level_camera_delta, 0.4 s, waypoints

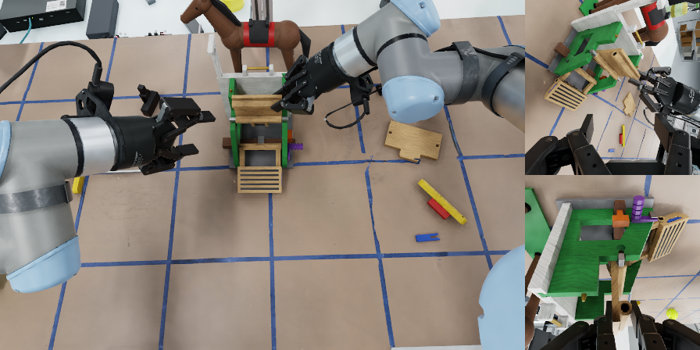R 2 595 433, -71 71 1, -2 -1 -100, 23. L -132 501 304, 61 64 47, 52 -77 38, 71. Camera 791, -5 91 40, 100 5 0

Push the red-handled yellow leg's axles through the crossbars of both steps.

R500505500501500500477 L501499500500500500501
